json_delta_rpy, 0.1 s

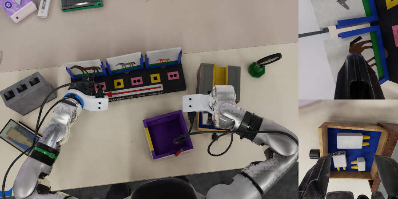R 262 -187 80, 0 1 -100, 99 -14 0, 55. L 401 154 118, 78 -37 -50, -45 22 -87, 0. Camera 70 17 958, 28 -3 -96, -11 -99 0

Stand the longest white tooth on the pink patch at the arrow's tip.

{"right": {"position": {"x": -0.2, "y": 0.0, "z": -6.0}, "rotation": {"roll": 0.0, "pitch": -0.2, "yaw": -0.1}, "grip": 0.70}}
